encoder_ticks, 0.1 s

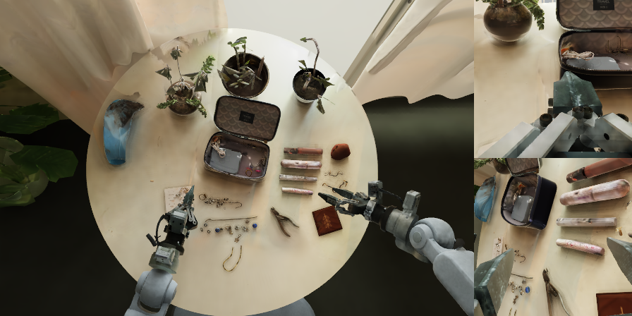R joints 43 20 -112 100 118 -14 -28, 464 -157 107, 32 81 -50, 35 -59 -73, 83. L joints 98 -69 -29 -128 -15 13 -4, 422 221 95, 95 -12 -29, -13 -99 -1, 0. Camera 269 71 1353, 20 3 -98, 15 -99 0
2543,2275,776,3189,3395,1886,1724,83,3168,1261,1716,594,1878,2191,1999,0

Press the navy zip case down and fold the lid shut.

2491,2333,820,3160,3413,1935,1736,83,3132,1269,1726,594,1871,2241,2005,0
